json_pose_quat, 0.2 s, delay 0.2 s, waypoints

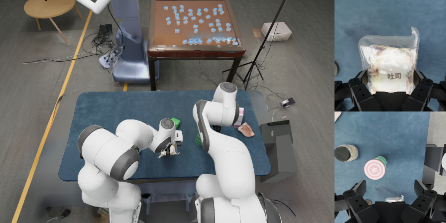R 345 -253 324, 0 0 -100, -100 -1 0, 85. L 314 -1 87, 0 0 -100, -100 -5 0, 75. Camera -159 11 1263, 54 -1 -84, -2 -100 0
{"right": {"position": [0.345, -0.253, 0.324], "rotation": [0.002, 0.712, -0.702, 0.001], "gripper": 0.085}, "left": {"position": [0.314, -0.001, 0.087], "rotation": [0.002, -0.725, 0.689, 0.001], "gripper": 0.075}}

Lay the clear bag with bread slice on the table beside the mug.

{"right": {"position": [0.346, -0.254, 0.324], "rotation": [0.003, 0.712, -0.702, 0.001]}, "left": {"position": [0.319, 0.090, 0.151], "rotation": [0.000, -0.728, 0.685, 0.004]}}
